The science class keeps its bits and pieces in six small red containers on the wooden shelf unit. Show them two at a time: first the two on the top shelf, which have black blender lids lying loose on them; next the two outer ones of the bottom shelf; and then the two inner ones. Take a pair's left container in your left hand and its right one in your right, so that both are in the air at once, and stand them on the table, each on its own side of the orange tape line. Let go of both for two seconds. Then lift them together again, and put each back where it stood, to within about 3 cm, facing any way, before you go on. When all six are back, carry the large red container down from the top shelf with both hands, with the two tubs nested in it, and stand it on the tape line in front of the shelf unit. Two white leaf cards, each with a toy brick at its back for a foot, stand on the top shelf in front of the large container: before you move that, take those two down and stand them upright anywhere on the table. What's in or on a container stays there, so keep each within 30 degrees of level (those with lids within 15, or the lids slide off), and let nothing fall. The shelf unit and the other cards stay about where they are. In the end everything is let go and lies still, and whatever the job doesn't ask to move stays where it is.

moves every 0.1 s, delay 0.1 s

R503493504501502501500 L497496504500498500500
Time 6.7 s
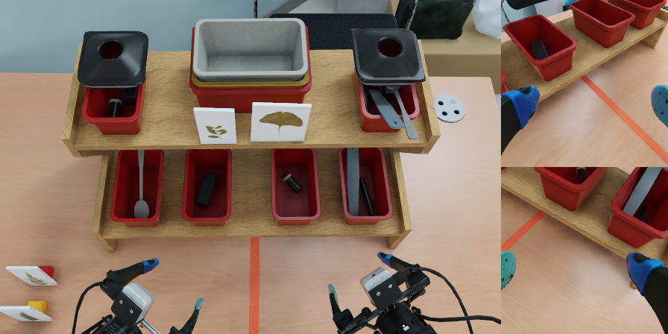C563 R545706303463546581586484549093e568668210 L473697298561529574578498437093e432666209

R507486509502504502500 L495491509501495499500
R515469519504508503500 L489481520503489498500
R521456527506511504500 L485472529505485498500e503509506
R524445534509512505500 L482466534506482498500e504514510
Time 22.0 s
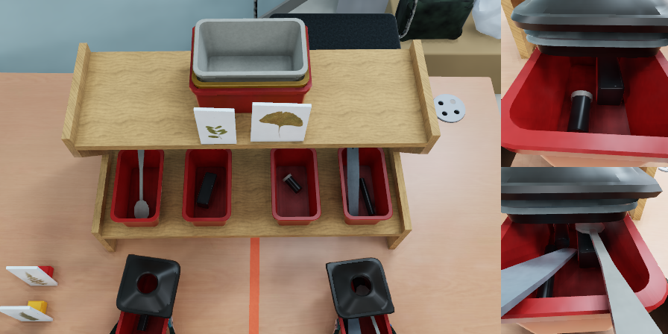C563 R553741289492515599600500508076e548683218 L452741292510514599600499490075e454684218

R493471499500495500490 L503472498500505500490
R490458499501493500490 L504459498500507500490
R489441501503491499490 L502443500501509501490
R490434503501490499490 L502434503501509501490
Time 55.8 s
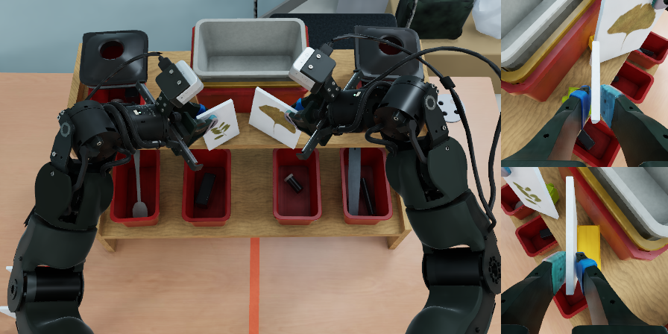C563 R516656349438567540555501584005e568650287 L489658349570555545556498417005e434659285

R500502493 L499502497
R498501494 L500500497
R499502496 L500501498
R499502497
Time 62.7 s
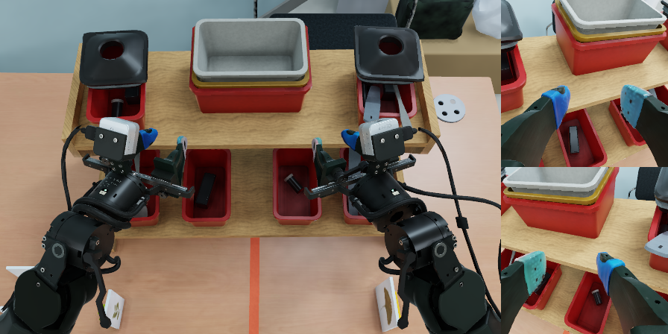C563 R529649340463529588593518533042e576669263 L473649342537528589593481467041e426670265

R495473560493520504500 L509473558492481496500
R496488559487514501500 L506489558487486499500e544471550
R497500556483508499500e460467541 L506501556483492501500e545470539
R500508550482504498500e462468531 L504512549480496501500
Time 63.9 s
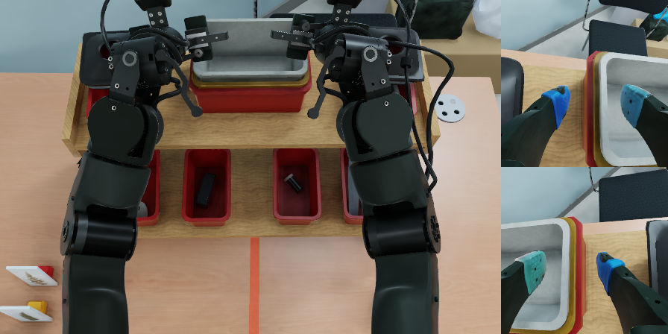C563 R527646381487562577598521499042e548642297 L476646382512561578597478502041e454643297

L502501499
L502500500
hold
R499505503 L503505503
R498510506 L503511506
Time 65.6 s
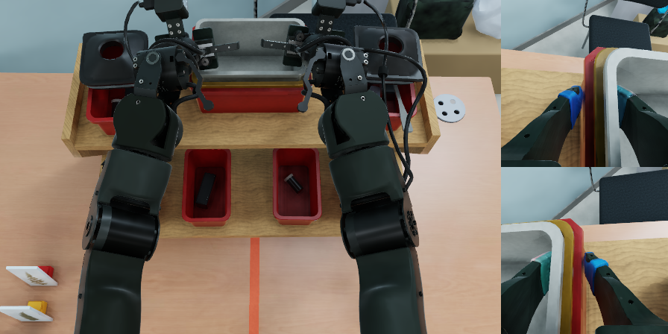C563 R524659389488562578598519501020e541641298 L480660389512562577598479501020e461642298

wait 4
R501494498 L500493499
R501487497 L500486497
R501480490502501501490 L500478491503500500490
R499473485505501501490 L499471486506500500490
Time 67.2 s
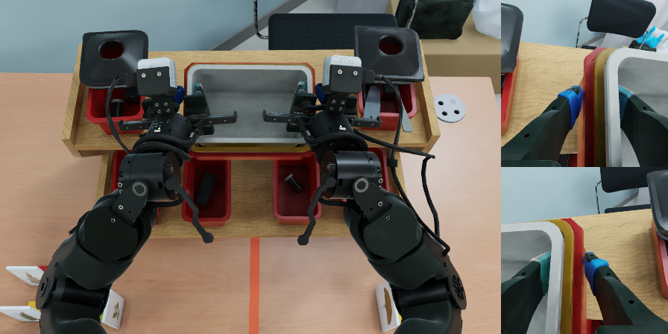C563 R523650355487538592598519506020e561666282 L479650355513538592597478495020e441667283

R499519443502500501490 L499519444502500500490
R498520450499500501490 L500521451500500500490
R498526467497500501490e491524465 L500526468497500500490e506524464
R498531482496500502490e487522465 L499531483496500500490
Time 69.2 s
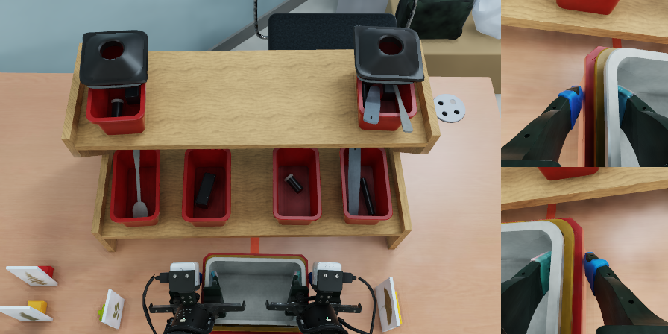C563 R525726306487561578598521500021e553681217 L481726307514560578598478499020e451683218

R499526503 L499528501
R499518501 L500519500
R499506503501501500523 L499508501501499501523
R499500503501501500523 L499502501501499501523
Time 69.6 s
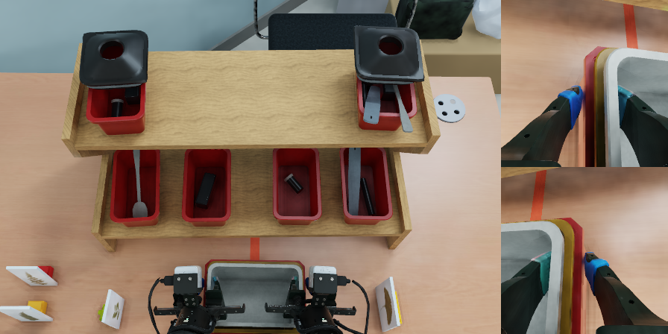C563 R525736307487562577598521499023e551683220 L481736308514562577598478500022e453685221

R498499502500500499517 L501500500500500500517e496500502
R497500500 L504501499e496500502
R496500500 L504501499
R496501500 L504501498
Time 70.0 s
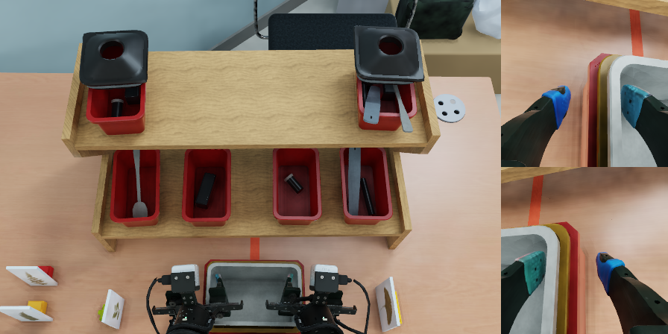C563 R526736307488562578598521498042e550684221 L480736308512562578597478503041e453685222

R497500500 L503501498
L502501498
hold
hold
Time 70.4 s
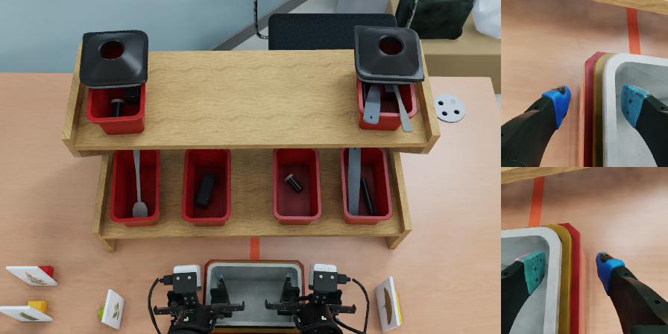C563 R525736308488562578598521498042e550684221 L481737308513562578597478501041e452685221

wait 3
R502492497 L498493498
R504485495 L496485495
R508473492 L493473491
R512466488 L489466488
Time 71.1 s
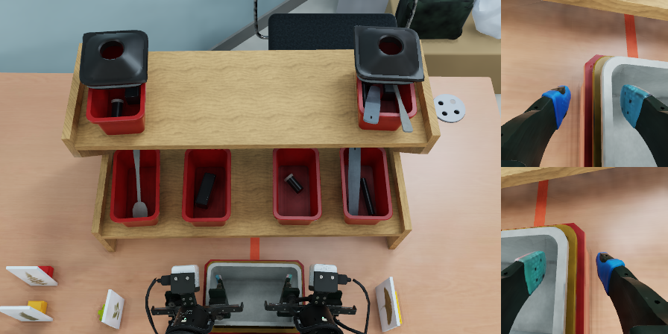C563 R526731305487563577598521499042e553681217 L480731306514562577597478500041e449683218

R521460484 L480459485
R528458480 L472456482
R524467484 L477467485
R516478489 L485478490
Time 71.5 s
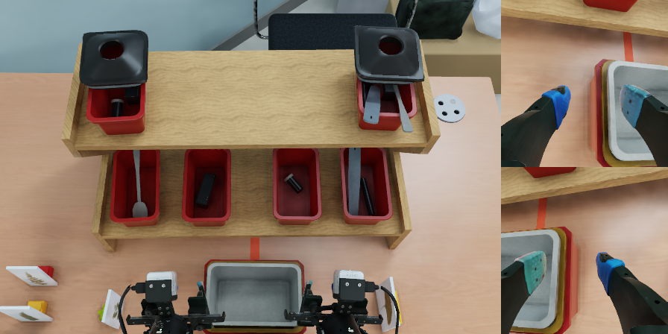C563 R534718300488562577598521498042e559675211 L472718301514561578598478500041e443676212

R507489495 L493490494
R503496498 L497496498
hold
hold
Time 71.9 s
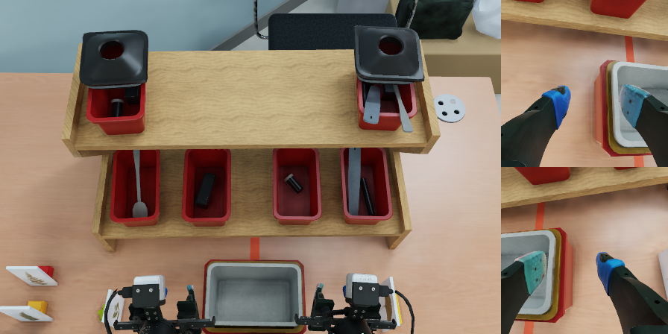C563 R537714298488562578598521498042e561671208 L469714299513561578598478501041e440673209

hold
hold
hold
hold
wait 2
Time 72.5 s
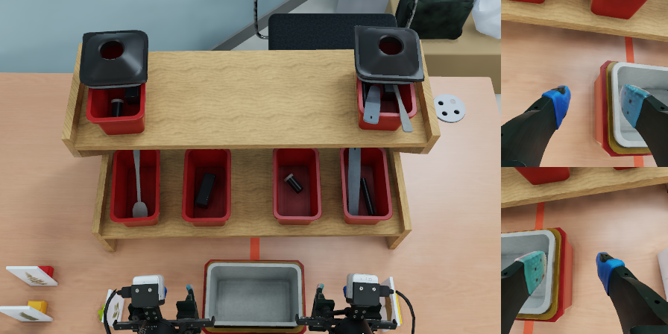C563 R537714297488562578598521498042e561671208 L469714299513561578598478501041e440673209

hold
hold
hold
hold
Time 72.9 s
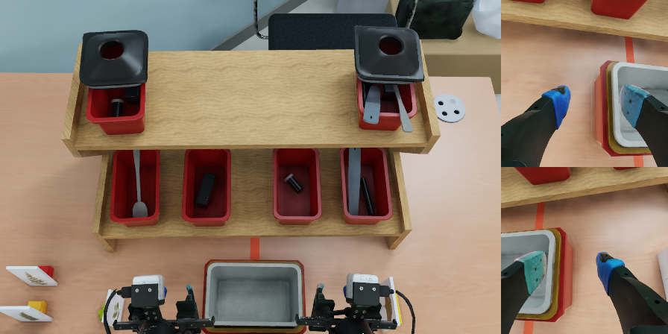C563 R537713297488562578598521498042e561671208 L469714299513561578597478501041e440673209

hold
hold
hold
hold
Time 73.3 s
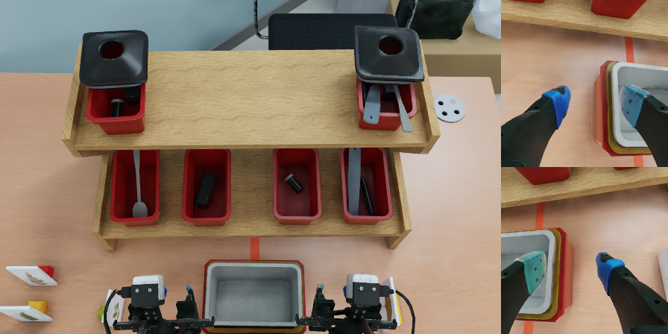C563 R537713297488562578598521498042e561671208 L469714298513561578597478501041e440673209

done
